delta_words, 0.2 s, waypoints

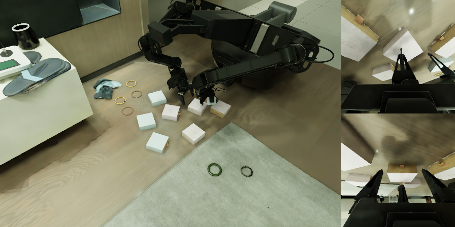R 106 898 973, 30 94 -19, 54 0 84, 100. L 180 883 930, -16 99 5, -96 -15 -23, 0. Camera 948, 0 73 69, 100 0 0

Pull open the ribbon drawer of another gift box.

R right 3 down 20 near 4 tipaway 0 close 41 L left 2 down 12 away 2 tipaway 0
